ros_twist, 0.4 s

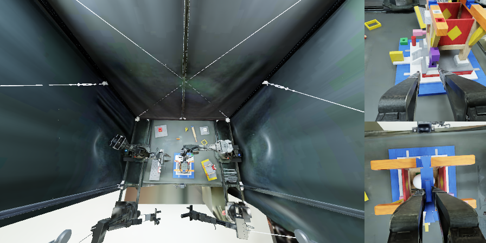R -130 -12 231, -49 3 -87, 3 100 1, 8. L -73 126 139, -9 -94 -31, -100 8 6, 26. Camera -180 15 1234, 43 -1 -90, 1 -100 1

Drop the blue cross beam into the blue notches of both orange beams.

right_twist: {linear: {x: 0.000, y: 0.003, z: -0.004}, angular: {x: 0.00, y: 0.00, z: 0.00}}
right_gripper: {position: 0.000}
left_twist: {linear: {x: 0.000, y: 0.000, z: 0.000}, angular: {x: 0.00, y: 0.00, z: 0.00}}
left_gripper: {position: 0.027}
